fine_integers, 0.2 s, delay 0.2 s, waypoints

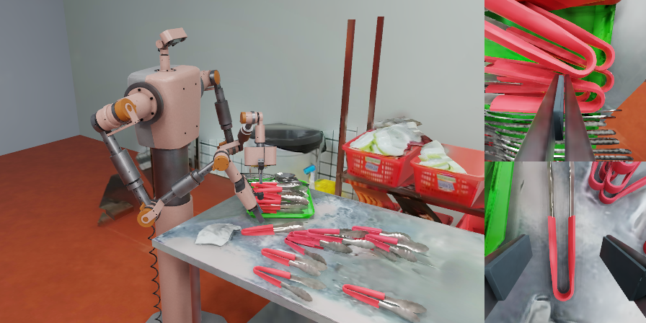R 461 -141 82, 46 20 -86, 40 -92 0, 64. L 360 184 85, 11 -24 -96, -93 -38 -1, 0. Camera 943 -1676 892, -32 88 -34, 94 34 0
46137,-14133,8183,-28708,-5921,-7769,6418,35986,18424,8514,24709,-16665,3390,0

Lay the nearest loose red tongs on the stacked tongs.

46543,-13510,7815,-28817,-6267,-7460,6412,35928,18465,8463,24729,-16645,3226,0
